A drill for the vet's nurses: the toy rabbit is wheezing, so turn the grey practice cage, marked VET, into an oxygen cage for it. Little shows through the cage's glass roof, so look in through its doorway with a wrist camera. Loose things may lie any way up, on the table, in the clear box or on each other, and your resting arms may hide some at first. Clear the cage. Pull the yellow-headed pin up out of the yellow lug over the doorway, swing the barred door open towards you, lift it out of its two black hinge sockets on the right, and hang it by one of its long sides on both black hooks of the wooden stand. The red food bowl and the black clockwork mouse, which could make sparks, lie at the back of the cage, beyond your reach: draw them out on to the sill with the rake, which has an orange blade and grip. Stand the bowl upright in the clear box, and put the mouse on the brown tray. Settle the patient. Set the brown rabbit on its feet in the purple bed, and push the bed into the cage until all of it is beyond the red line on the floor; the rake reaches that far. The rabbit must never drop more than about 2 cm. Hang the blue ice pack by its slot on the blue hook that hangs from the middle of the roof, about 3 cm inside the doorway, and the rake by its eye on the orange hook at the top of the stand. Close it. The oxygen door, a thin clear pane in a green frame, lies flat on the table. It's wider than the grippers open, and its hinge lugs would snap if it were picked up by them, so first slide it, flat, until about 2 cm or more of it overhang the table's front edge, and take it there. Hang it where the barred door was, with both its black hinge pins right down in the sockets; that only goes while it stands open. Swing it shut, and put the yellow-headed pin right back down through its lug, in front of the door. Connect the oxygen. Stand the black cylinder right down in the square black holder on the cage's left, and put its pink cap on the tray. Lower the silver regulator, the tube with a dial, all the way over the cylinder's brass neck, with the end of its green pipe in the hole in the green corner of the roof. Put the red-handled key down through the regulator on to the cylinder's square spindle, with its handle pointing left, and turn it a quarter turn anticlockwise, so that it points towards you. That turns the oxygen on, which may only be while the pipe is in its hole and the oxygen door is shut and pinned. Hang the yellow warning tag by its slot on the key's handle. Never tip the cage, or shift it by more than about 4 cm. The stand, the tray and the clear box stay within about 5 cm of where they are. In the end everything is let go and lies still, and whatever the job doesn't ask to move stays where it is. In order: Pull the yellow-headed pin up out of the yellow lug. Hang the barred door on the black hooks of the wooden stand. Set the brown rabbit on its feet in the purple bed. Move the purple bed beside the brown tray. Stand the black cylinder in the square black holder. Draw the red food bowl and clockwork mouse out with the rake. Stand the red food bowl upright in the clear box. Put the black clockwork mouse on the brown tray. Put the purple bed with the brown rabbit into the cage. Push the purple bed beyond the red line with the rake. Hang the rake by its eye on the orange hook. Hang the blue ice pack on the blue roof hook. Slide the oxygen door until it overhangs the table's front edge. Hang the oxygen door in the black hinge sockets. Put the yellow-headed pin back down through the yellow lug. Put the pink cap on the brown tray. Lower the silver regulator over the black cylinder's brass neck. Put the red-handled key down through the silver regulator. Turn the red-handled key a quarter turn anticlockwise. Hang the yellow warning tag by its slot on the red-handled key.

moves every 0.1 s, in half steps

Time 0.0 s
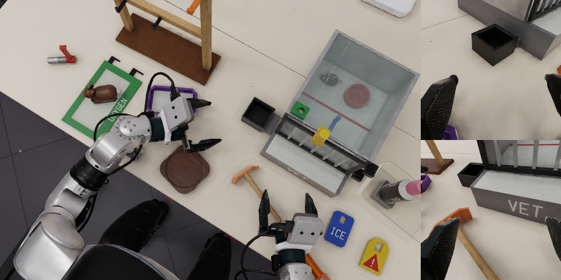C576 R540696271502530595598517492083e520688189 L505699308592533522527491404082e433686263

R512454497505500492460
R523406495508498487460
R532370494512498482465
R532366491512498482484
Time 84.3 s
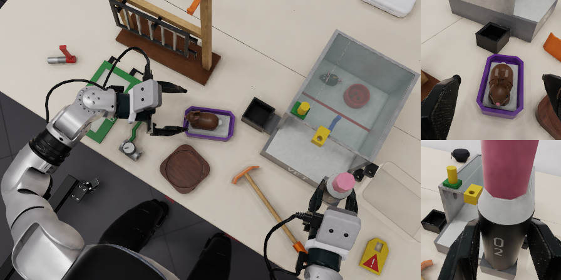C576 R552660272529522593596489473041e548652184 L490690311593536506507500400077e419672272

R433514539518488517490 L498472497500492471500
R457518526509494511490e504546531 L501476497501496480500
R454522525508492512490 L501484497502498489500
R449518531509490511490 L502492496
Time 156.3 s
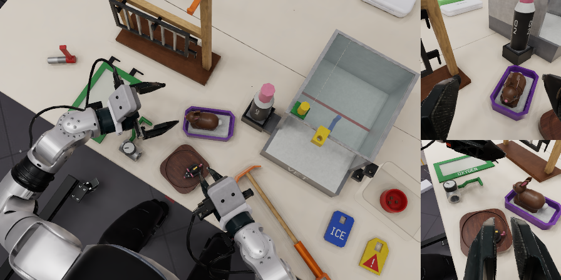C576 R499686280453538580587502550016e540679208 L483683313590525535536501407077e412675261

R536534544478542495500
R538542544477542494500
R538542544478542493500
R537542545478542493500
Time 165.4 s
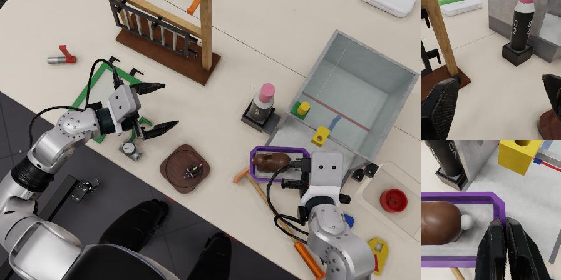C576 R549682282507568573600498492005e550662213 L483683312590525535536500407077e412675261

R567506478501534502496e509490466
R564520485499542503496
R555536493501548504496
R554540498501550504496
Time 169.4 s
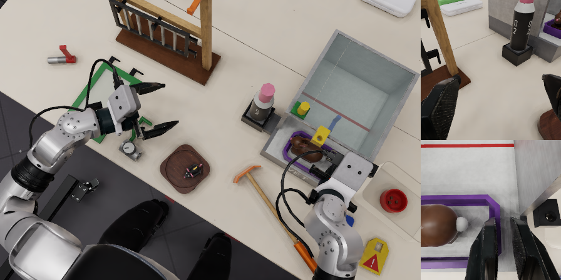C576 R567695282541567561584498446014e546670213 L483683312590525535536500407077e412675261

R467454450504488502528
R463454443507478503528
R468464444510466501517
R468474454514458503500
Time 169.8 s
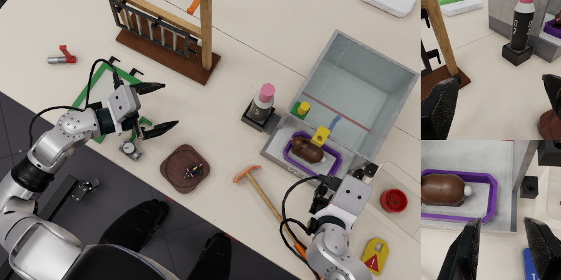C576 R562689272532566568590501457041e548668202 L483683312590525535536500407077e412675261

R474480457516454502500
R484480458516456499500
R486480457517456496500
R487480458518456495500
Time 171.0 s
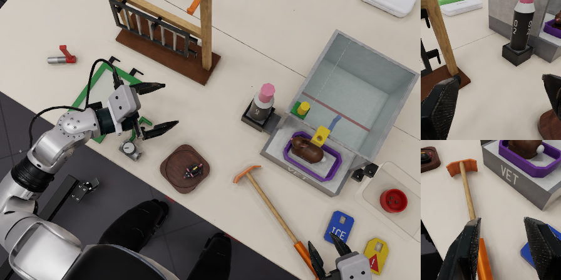C576 R553691247468545583594503535042e538665175 L483683312590525535536500407077e412675261

R488528460507472500500
R492518474503482501500
R493516478503486501500
R493514478503486501500
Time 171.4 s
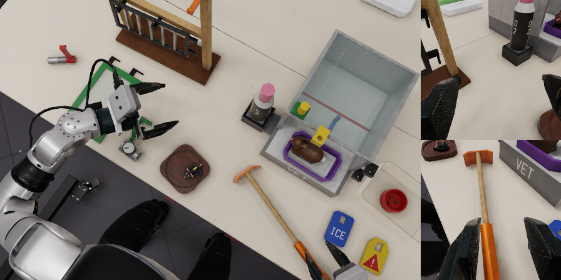C576 R552694243458543580589501546042e538667176 L483683312590525535536500407077e412675261

R493514478503486501500
R493514478501488502500
R494514480501488502500
R494514480502488503500
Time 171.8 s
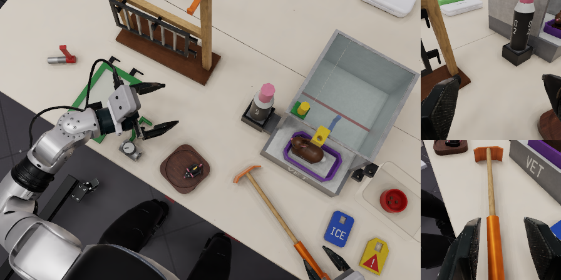C576 R551695241452541578585499553042e538668177 L483683312590525535536500407077e412675261

R495512482501490502500e507490500
R496510486501494502500e505486497
R495504492
R495502496
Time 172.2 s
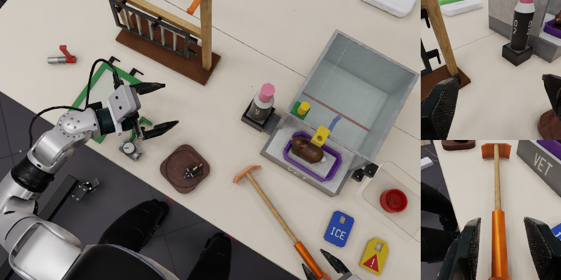C576 R550697239449541576582498557042e539667177 L483683312590525535536500407077e412675261

R498500497
R499500496
R499500496
R499500496
R499500496
R498500497
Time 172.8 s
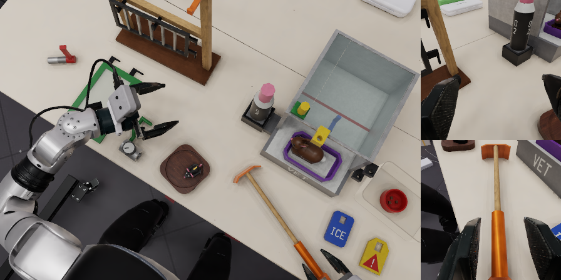C576 R550696239449540576583499556042e539667177 L483683312590525535536500407077e412675261

R498502497
R498502497
R498502497
R498502497
R498500497
R498502497
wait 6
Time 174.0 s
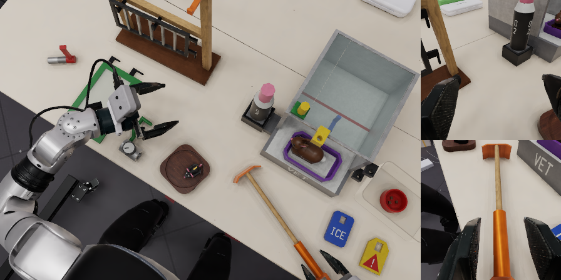C576 R550697239449540576583499556042e538667177 L483683312590525535536500407077e412675261

hold
hold
R494516509
R488530518497500499500
R484542523
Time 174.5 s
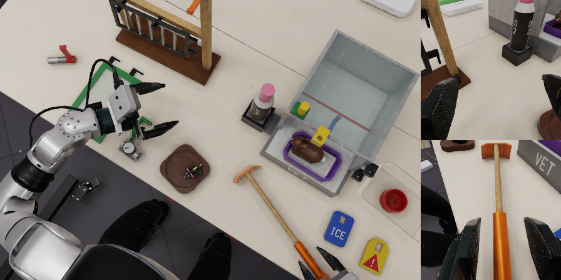C576 R549699241449539576583500556042e538669178 L483683312590525535536500407077e412675261

R484546520
R487540516
R490534514e502508511
R493522507e503500505
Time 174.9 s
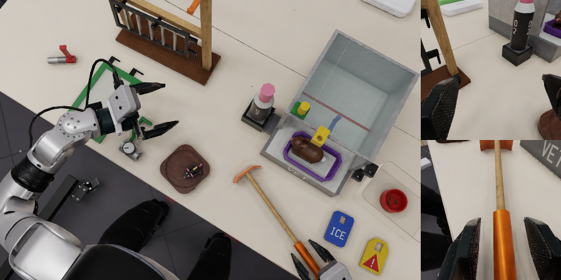C576 R547705244449541576583500556042e538671180 L483683312590525535536500407077e412675261

R495512503
R498502504500500500460
R499500503500500500460
R501500502500500500472
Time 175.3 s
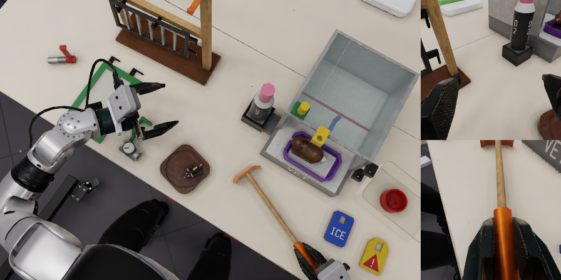C576 R546706244449541575583500556017e538671180 L483683312590525535536500407077e412675261

R498500501500500500484
R498500501500500500484
R498500501500500500484
R498482501
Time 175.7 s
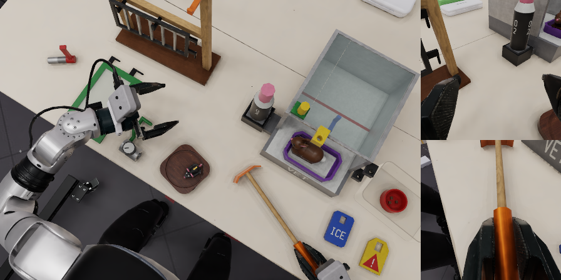C576 R546706244449541575583500556017e538670180 L483683312590525535536500407077e412675261

R498464501
R499448503
R502442506
R502460506
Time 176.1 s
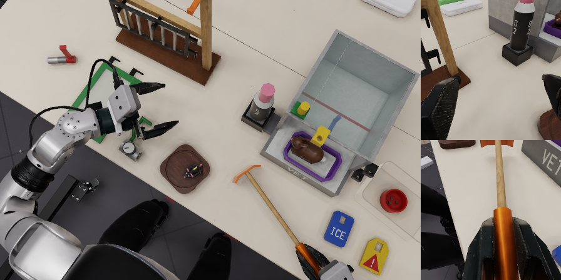C576 R546699243449542575583501556017e539666177 L483683312590525535536500407077e412675261

R502478506
R503492505
R502494503
R504496502
R504496502
R504496502
R504496502
R504494502
R504496502
R504496502
R504496502
R504496502
R504496502
R504496502
R504496502
R502496503
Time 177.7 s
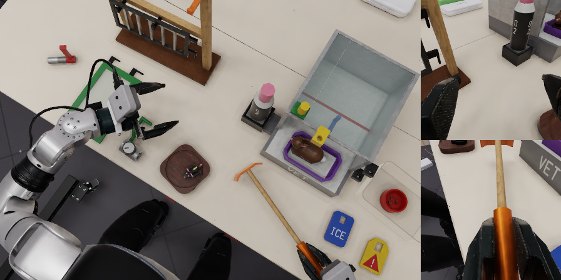C576 R546698244449542575583500556017e539665177 L483683312590525535536500407077e412675261

R502496503
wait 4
R502458492500508500490
R503416483498518501490
R504412476499528498490
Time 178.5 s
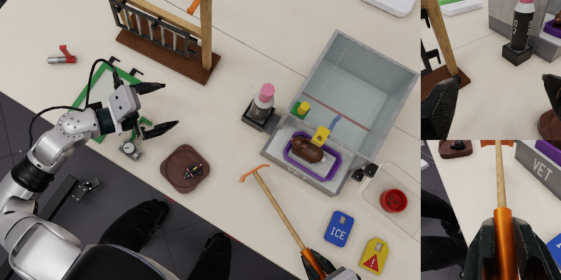C576 R547691240454544577587503550017e538659172 L483683312590525535536500407077e412675261

R507426481502536496490
R514456477503540493490
R515474476503538493490
R512488482501526494490
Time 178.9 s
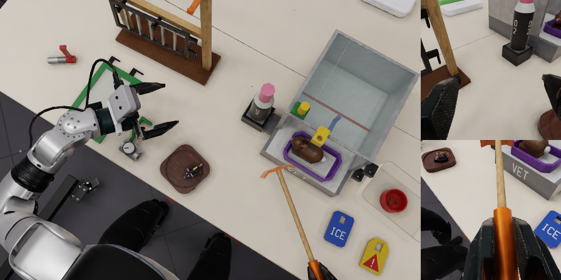C576 R548685236474544586596501529017e530653164 L483683312590525535536500407077e412675261

R508500487499518496490
R505508490498514497490
R505516485497516499490
R503518483496514498490
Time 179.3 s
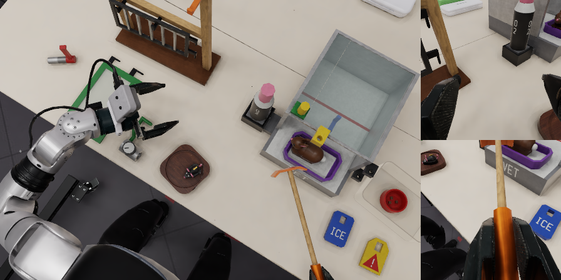C576 R549685234482544588598500520017e526654162 L483683312590525535536500407077e412675261

R503518483496512498490
R503518483496512498490
R503516486496510498490
R501512490497506499490
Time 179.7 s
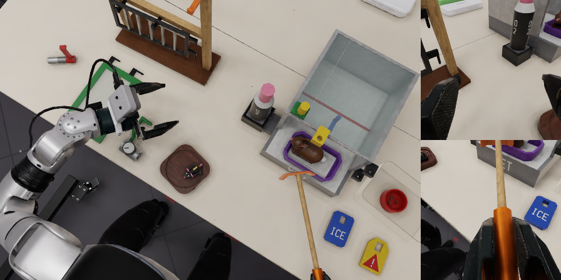C576 R550687233489545589599499513017e524654160 L483683312590525535536500407077e412675261

R498510494
R498508494
R498508494
R499508496
R499508496
R499508496
R499506496
R498506494
R499506496
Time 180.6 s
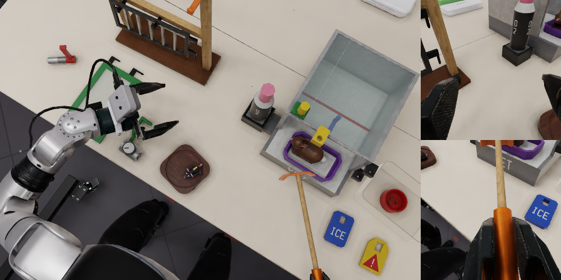C576 R550687232489545589599499513017e523654160 L483683312590525535536500407077e412675261

R499504496
R499504496
R499504496
R499504496
R499504496
R499504496
R501504497
R501504497
R499504498
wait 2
R482514505499514498490
R466524510501528497490
R467522522500528500490
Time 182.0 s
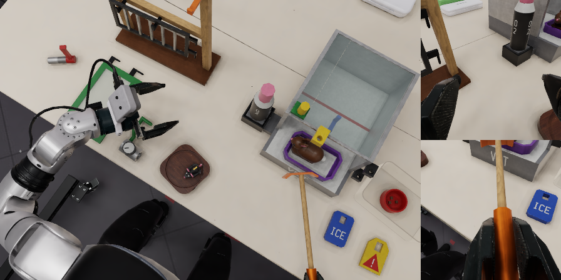C576 R547690233499545589600498502017e520655159 L483683312590525535536500407077e412675261

R480512532500520500490
R494508538498514501490
R496506538498512501490
R496504548498514504490
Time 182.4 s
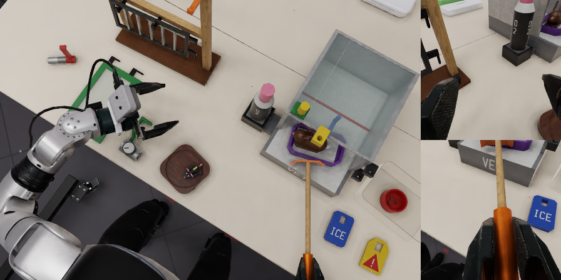C576 R547690240509544589600496492017e521658161 L483683312590525535536500407077e412675261

R496504555498518504490
R496506563498520504490
R494508564498522504490
R491512563496524505490
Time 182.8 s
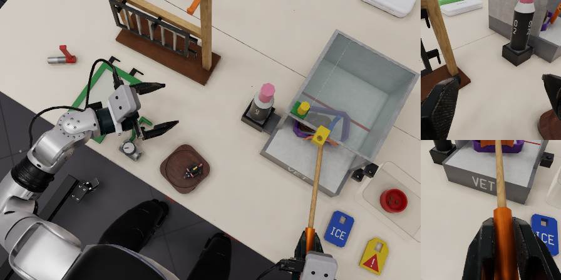C576 R549689252521542588598496479017e530664168 L483683312590525535536500407077e412675261

R488516563494526506490
R486518562493524507490e549544583
R484520560493524507490e540546591
R485522558490524507490
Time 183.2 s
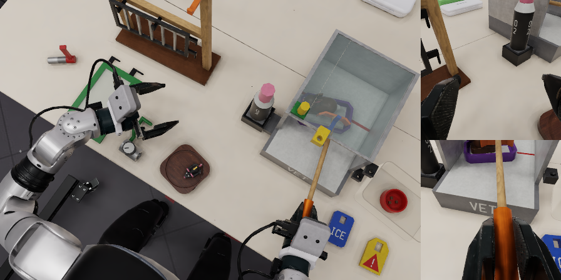C576 R548688265534541584593498463017e538673183 L483683312590525535536500407077e412675261

R487524556492524505490
R486520552491522504490
R487518546491520501490
R489514538493516500490
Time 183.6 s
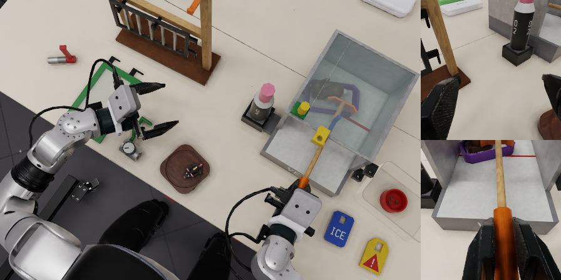C576 R547689275544543579587500451017e538680198 L483683312590525535536500407077e412675261

R490514533493512497490
R495512518493506497490
R495510508495502496490
R513498480492484498490
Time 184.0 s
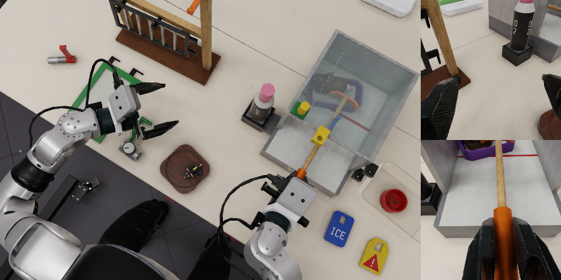C576 R547690278548544576584500446017e538681203 L483683312590525535536500407077e412675261

R528488458488468500490
R537476443485456503490
R532468446490452507490
R521470441493452504490
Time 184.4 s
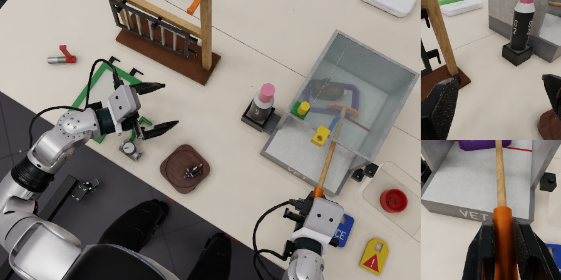C576 R554688267530552580594497467017e544669189 L483683312590525535536500407077e412675261

R517472434498454504490
R512476452502466499490
R516472451504468495490
R516472451506470494490
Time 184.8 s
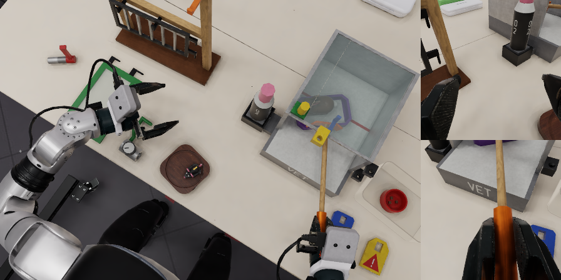C576 R554687256508556583599501489017e541661176 L483683312590525535536500407077e412675261

R523470447506472491490
R519470474508482490490
R516476477506484491490
R514482477504486495490
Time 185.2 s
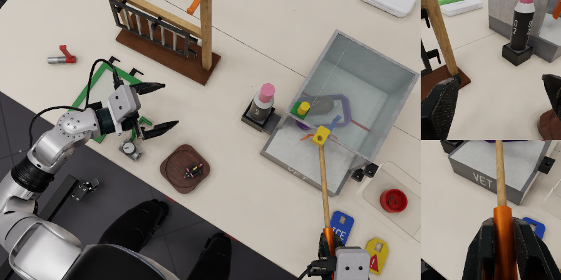C576 R556684249499554584600500501017e537658171 L483683312590525535536500407077e412675261

R515488471502486496490
R514486477504488495490
R511488481502490496490
R511490483502492496490
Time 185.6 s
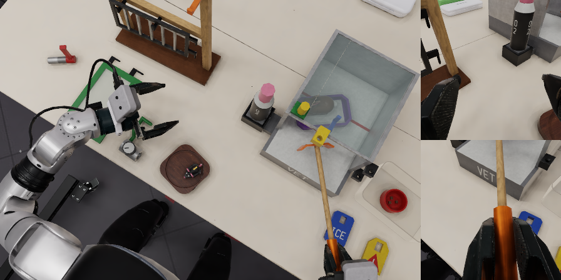C576 R557683245493553584600500509017e536657169 L483683312590525535536500407077e412675261

R509492485502494496490
R509492485502494496490
R507492486501494497490
R508494490
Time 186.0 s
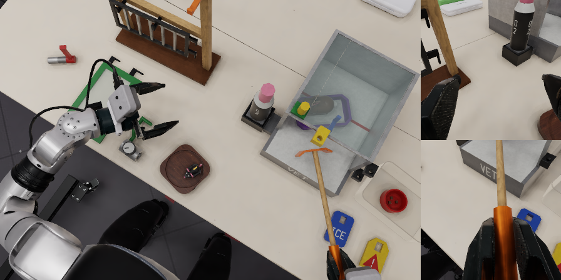C576 R557683243490553584599499513017e535656168 L483683312590525535536500407077e412675261

R507496496
R506496498
R504496499
R504496499
R504496499
R504496499
R504496499
R504496499
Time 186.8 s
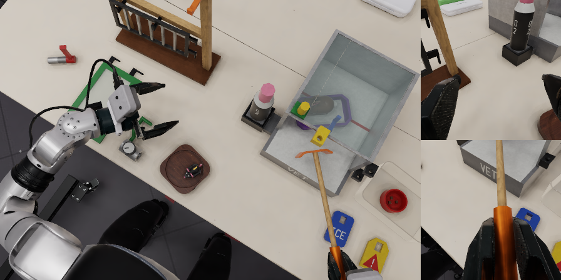C576 R557682242489553584599499513017e535656168 L483683312590525535536500407077e412675261

R504498499
hold
hold
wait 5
R501494516496500498490
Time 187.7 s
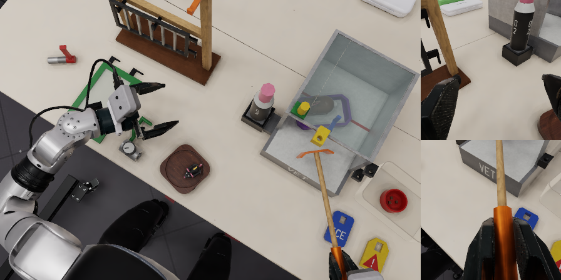C576 R558682242490553584599498513017e535656169 L483683312590525535536500407077e412675261

R503492527493500497490
R501494531491500501490
R496500524493500504490
R498502518493502504490
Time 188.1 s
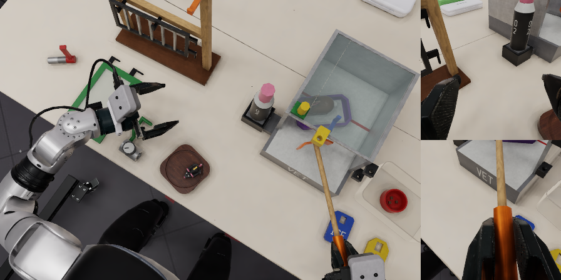C576 R559680247491557582599496514017e540653172 L483683312590525535536500407077e412675261

R498502516495502503490
R500500514495502503490
R501500516495500503490
R501500516495500503490
